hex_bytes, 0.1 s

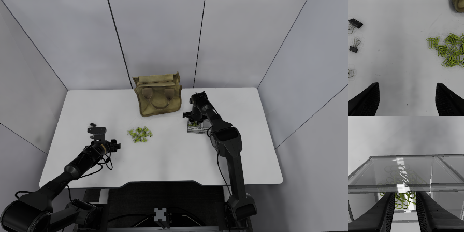R 117 993 548, 0 100 0, 99 0 -11, 22. L -305 876 375, -4 82 58, 100 0 7, 59. Camera 1030, 0 86 51, 100 0 0

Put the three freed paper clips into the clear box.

7FC802803800800800CAA800800800800800800647
